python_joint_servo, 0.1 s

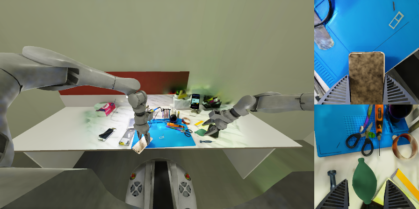R joints 35 -78 -148 -98 32 -6 37, 286 -343 71, 33 33 -88, 94 -19 28, 75. L joints -18 35 122 -96 -141 56 37, 194 121 51, 1 -2 -100, -57 -82 1, 67. Base. Camera -236 25 592, 87 1 -50, 1 -100 0
right.servo_j([0.609, -1.363, -2.579, -1.710, 0.556, -0.104, 0.647])
right.gripper.move(0.075)
left.servo_j([-0.323, 0.604, 2.132, -1.683, -2.458, 0.975, 0.643])
left.gripper.move(0.067)
base.move(0.000, 0.000, 0.000)

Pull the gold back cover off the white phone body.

right.servo_j([0.702, -1.398, -2.650, -1.722, 0.571, -0.076, 0.693])
right.gripper.move(0.076)
left.servo_j([-0.358, 0.695, 2.103, -1.787, -2.384, 0.977, 0.600])
left.gripper.move(0.055)
